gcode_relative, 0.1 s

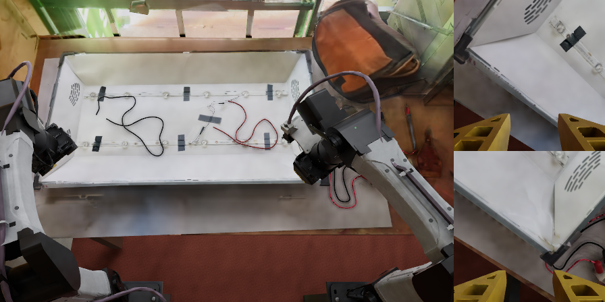R 276 -144 175, 13 7 -99, 65 -76 3, 34. L 295 413 179, 15 6 -99, 69 -72 6, 35. Camera -3 42 966, 37 0 -93, 0 -100 0

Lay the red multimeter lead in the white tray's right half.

T1 G91 G1 X-2.2 Y-1.0 Z1.1 A-0.1 B0.1 C0.0 S35.3
T2 G91 G1 X0.0 Y0.0 Z0.0 A0.0 B0.0 C0.0 S34.9
